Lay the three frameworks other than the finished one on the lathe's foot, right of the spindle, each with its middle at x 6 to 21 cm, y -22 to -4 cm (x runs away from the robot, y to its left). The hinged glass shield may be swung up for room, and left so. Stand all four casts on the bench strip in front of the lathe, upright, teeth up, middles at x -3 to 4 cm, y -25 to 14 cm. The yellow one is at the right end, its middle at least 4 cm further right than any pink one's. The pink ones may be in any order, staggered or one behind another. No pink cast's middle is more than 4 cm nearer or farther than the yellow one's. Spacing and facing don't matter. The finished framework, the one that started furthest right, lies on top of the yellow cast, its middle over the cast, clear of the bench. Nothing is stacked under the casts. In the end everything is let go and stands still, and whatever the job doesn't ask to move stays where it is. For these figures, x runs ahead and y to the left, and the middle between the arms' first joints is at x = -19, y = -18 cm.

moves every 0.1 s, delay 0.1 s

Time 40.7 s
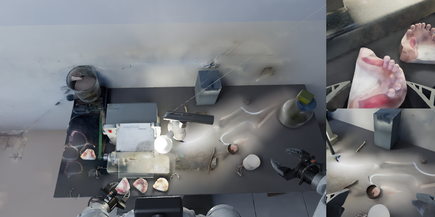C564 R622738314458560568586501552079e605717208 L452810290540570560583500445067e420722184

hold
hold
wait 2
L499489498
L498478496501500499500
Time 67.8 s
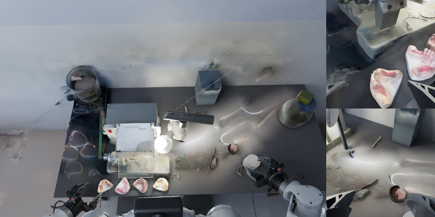C564 R596755309456560567583500555062e591723196 L418792287546559567583499444074e421716181

R446532489500497501490 L488494499
R446532489499497501493 L495498501e507509500
R446532489499497501490 L499499501e510511500
R446532489500498501493 L498497502
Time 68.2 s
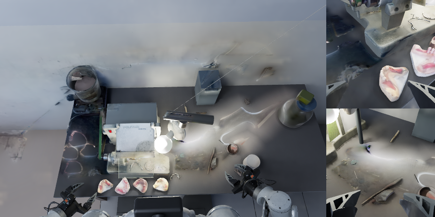C564 R575768304454561565581499558050e580724189 L414791287546558567583500444074e421718181

R445532488499498501490 L498498501
R445531488499497502492
R445531489500497502489
R445531489499498501493 Le507507500
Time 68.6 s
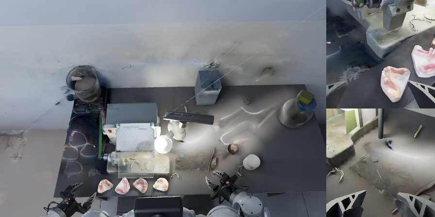C564 R555782300452561563579499561037e571723184 L414790287545558568583500445074e423719181

R444530488499497502490 Le508508500
R444530489500497502493
R453528490499498501492
R459521493499498502495
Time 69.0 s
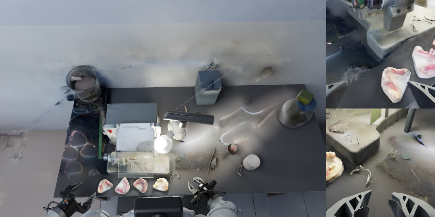C564 R534795295450562561577499564025e566724183 L414790287545557568583500445074e424721181

R472515496500499501495
R480511497e489505501
R490505499
R496501500
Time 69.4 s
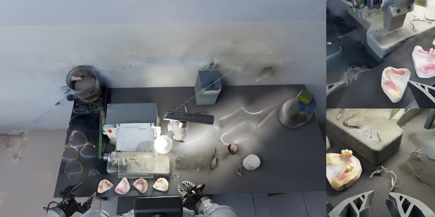C564 R523801293449562560576500565020e562726183 L414790287545558568583500445074e424721181

hold
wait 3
R492505507499504500500
R484511513498508499500
R478511516499509500500
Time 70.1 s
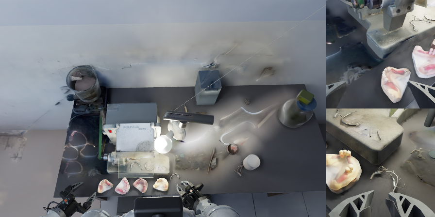C564 R521803294452563561579500562020e559728184 L414790287545558568583500444074e424721181

R478510516499508500500
R484511512499505500500
R488510509
R494510506
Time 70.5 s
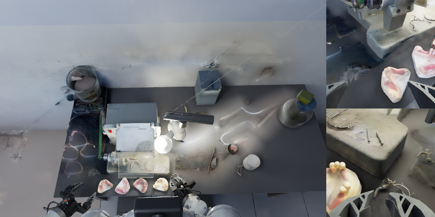C564 R514808299459564565584500554020e551733187 L414790287545558568583500444074e424721181

R496508505
R497506504
R498504503
R499502502
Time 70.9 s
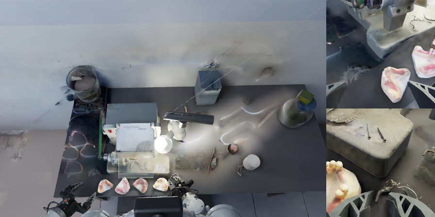C564 R512811301459564565584500554020e550736189 L414790287545558568583500444074e424721181

R500502501
R500502500
R501502499
R501502499
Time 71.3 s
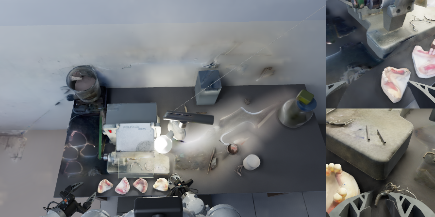C564 R512811302459564565584500554020e550737189 L414790287545558568583500444074e424721181

R500502499
R500502499
R501502499
R501502499
R500502499
R500502499
R501502498
R501502498
R501502498499500500494
R501502499499500500494
R501502499499500500490
R500502498499500500491
R500502498499500500493
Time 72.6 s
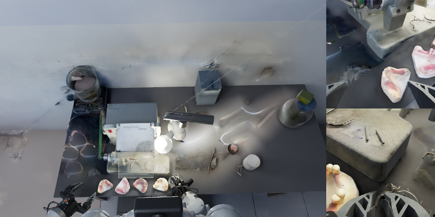C564 R512811302459564565584500554009e550737189 L414790287545558568583500444074e424721181

R499502497499500500495
R499502497499500500495
R500502497500500500495
R500502497
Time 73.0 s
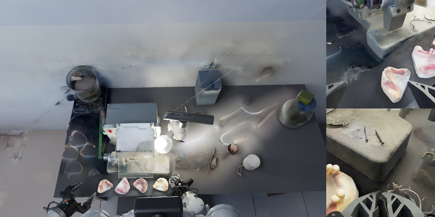C564 R512811302459564565584500554005e550737189 L414790287545558568583500444074e424721181

R500502497
R500502498499500500504
R500502498
R500502498
R500502498
R500501498
R500502498
R500502498
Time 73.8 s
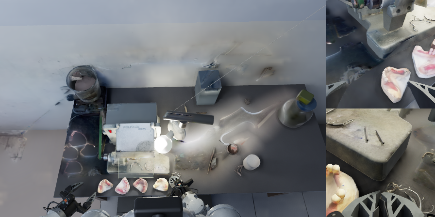C564 R512811302459564565585500553004e550737189 L414790287545558568583500444074e424721181

R500502498
R500502498
R500502498
R500502498
R500502498
R500502498
R500494498
R500487498
R499485500
R498485503
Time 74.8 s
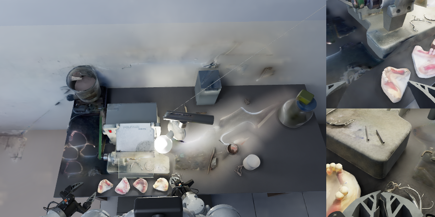C564 R513809301460565564585500553003e550736188 L414790287545558568583500444074e424721181

R499490503
R499493502
R499495502
R499496502
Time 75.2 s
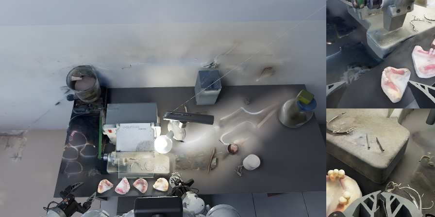C564 R513807301459565564585500553003e550735188 L414790287545558568583500444074e424721181

R499496502
R499496503
R499496502
R499498501
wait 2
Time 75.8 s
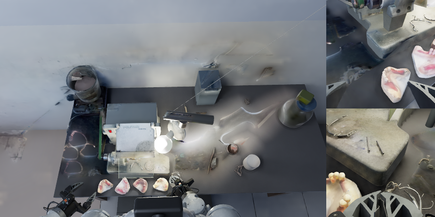C564 R512806302459564565585500553003e550735188 L414790287545558568583500444074e424721181

hold
R500492500501495500500
R500484499501491501500
R500475503502488501500
R498470505503485501500
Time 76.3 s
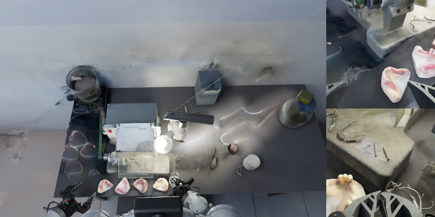C564 R511802301452563561579501561003e554736189 L414790287545558568583500444074e424721181

R484479517502488500500
R471492527501493498500
R460496532501494500500
R458497532500494500504
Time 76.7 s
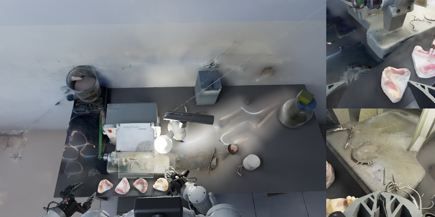C564 R503796307444564553569500572002e559744198 L414790287545558568583500444074e424721181

R459497533501494500500
R459496532501494500500
R473501522500496500500
R485502514501498500504
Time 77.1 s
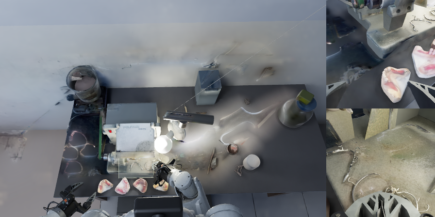C564 R488797317440565548563500578000e555756213 L414790287545558568583500444074e424721181

R495503506
R498500503
R500500500
hold
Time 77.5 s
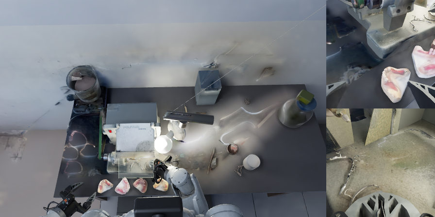C564 R485797319440565547562500579000e553758217 L414790287545558568583500444074e424721181

hold
hold
hold
R502492500
R504486499
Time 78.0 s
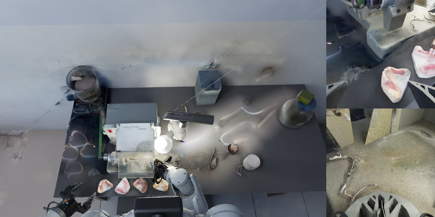C564 R485797319440565547562500579000e554758216 L414790287545558568583500444074e424721181

R521489492500499500514
R538496485500499500507
R549502483500503499505
R550503482499505499500
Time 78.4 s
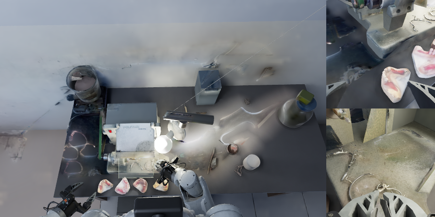C564 R495793316439563548562500579007e559754211 L414790287545558568583500444074e424721181

R552504484499510499509
R554505487500515499507
R555506488500520500510
R556507488500522500507
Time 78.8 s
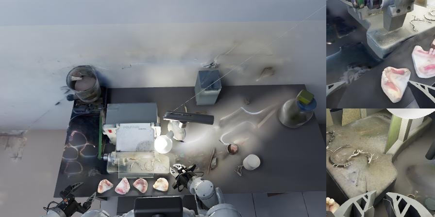C564 R516793312448563558574498567016e560744198 L414790287545558568583500444074e424721181

R556507488500523501510
R556507488500523501507
R556507488500523500510
R556507488500523500507
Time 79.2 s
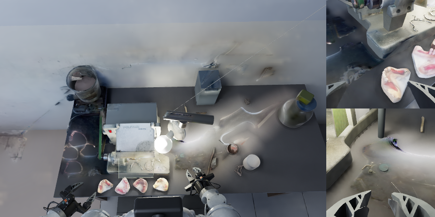C564 R539795309469561573592498540028e549734187 L414790287545558568583500444074e424721181

R555507489500523500510
R556507489501523500507
R555506490501523501510
R556507489500523501507e492500502
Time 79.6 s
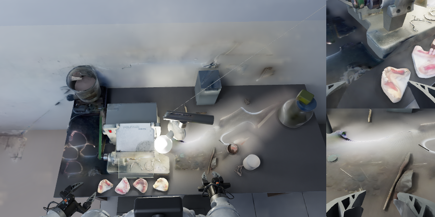C564 R562797306495559580600499508040e539730185 L414790287545558568583500444074e424721181

R555505491501523500510e499503502
R554505491501522500507
R546504493502519500507
R539503494502516500505e503508505
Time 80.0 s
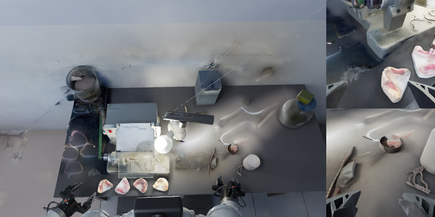C564 R584799302521558579597499475052e536732187 L414790287545558568583500444074e424721181

R527502496501511501505e511505500
R518502498500507500500
R510501500500504500500
R503500501e504501500
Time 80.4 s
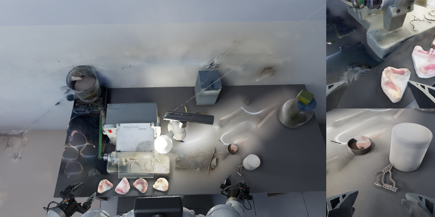C564 R595800301532557575592500461057e537734188 L414790287545558568583500444074e424721181

Re505499498
hold
hold
hold
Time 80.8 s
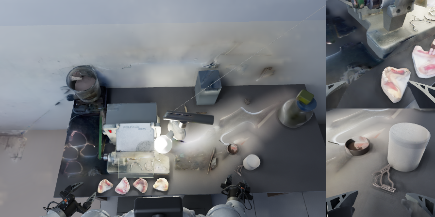C564 R595800301533557575592500460057e538735189 L414790287545558568583500444074e424721181

hold
R504504506500501500500
R507508511500503500500
R511513521501506500500
R515516528501508500500e512528524
R510518524501506500500e514523519
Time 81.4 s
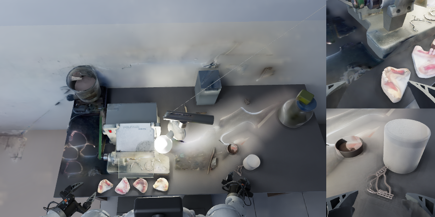C564 R599804306538558572589500454057e539740193 L414790287545558568583500444074e424721181

R505518517
R502516507
R501510504
R500505501500501500494
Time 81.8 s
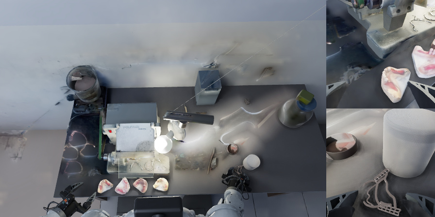C564 R601810311540557572587500451057e543746198 L414790287545558568583500444074e424721181

R499503500499500500494
R499503500499500500488
R498503500500500501488
R498503500500500501488e504499498
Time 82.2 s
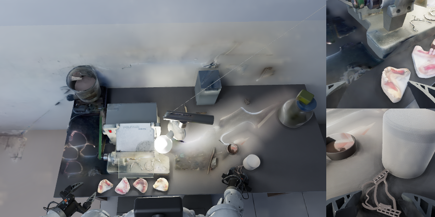C564 R602811312541557571587500450046e543746199 L414790287545558568583500444074e424721181

R498503499499500501488e504499498
R499503498499500500488
R499503498499500500488
R499503498499500500494
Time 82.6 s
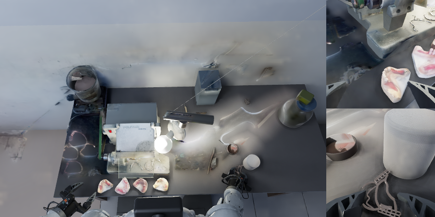C564 R601811312541557572587500450039e543746199 L414790287545558568583500444074e424721181

R499502498499500500494
R499502498500500501494
R499502498500500501504
R500503498
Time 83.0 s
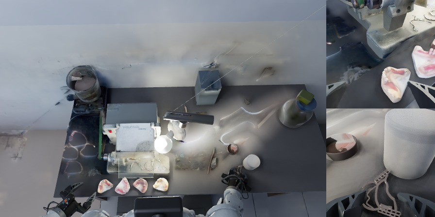C564 R601811312541556572587500451039e543746198 L414790287545558568583500444074e424721181

R500502499
R500502499
R498494498
R496485497
R493472496500494500500
R490464497501489499500
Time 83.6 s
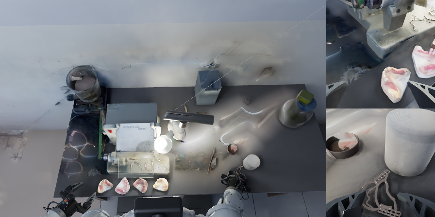C564 R599808310538558571588501452039e543744196 L414790287545558568583500444074e424721181

R482468493501484498500
R472475492501481499500
R463486490501480499500
R455493490501480499500
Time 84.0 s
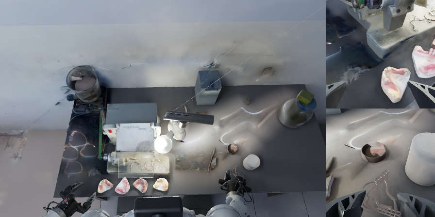C564 R589798307521558579597501474039e549734187 L414790287545558568583500444074e424721181

R451498489500479499500
R451497490500479500500
R451497490500479500500
R451496490501479500500
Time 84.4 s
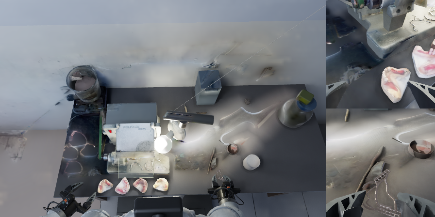C564 R569798302497558581600500504039e555724181 L414790287545558568583500444074e424721181

R450496490501479500500
R450496491501479500500
R450496491501479500500e513495500
R450496491501479500500e512499502
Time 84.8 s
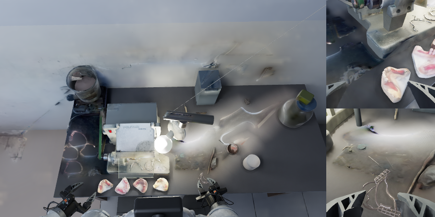C564 R549798297472558576594500534039e562719180 L414790287545558568583500444074e424721181

R450495492502479501500
R450494492502479501500
R450495493502479500500
R450494493502479501500
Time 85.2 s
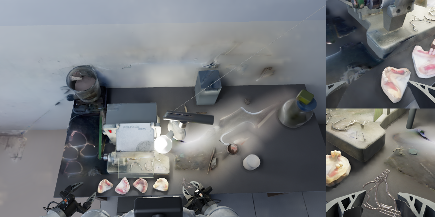C564 R529798291451559564580500560039e568720182 L414790287545558568583500444074e424721181

R456494495502482501500
R464494497502485501500
R474494499502489501500
R481494501502492500500
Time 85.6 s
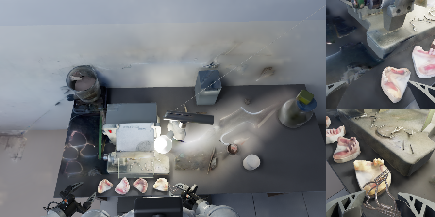C564 R513798287437558551563501578039e574725186 L414790287545558568583500444074e424721181

R490495502502496500500
R496494504
R499496503
R499496503
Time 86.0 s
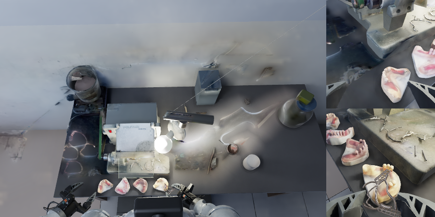C564 R509798286434558548559501581039e575727188 L414790287545558568583500444074e424721181

R499496503
R500496503
R500497503
R500498502
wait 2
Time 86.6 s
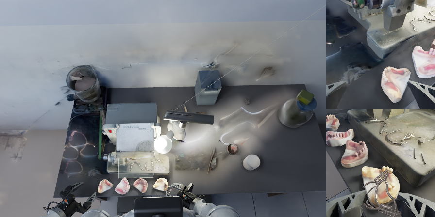C564 R509797287434558548559500581039e575727188 L414790287545558568583500444074e424721181

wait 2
R492504508
R483508516
R481510518
R482510517
R488512511
